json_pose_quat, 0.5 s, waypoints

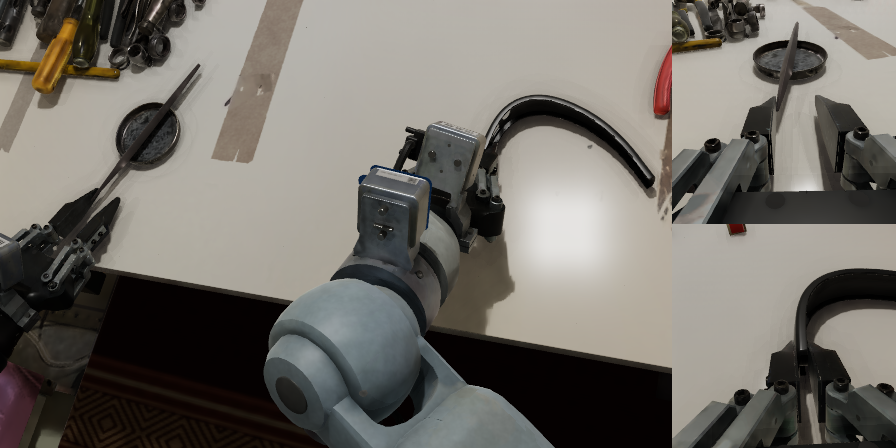R 514 -105 15, 79 -22 -57, -29 -96 -4, 8. L 466 275 13, 89 -37 -25, -38 -92 0, 26. Camera 149 -202 713, 37 29 -88, 11 -96 -27
{"right": {"position": [0.514, -0.105, 0.015], "rotation": [0.049, 0.875, -0.141, 0.460], "gripper": 0.008}, "left": {"position": [0.466, 0.275, 0.013], "rotation": [0.119, 0.777, -0.154, 0.599], "gripper": 0.026}}

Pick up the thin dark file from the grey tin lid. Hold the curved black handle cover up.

{"right": {"rotation": [0.051, 0.875, -0.139, 0.461], "gripper": 0.000}, "left": {"position": [0.464, 0.273, 0.012], "rotation": [0.120, 0.778, -0.155, 0.598], "gripper": 0.025}}
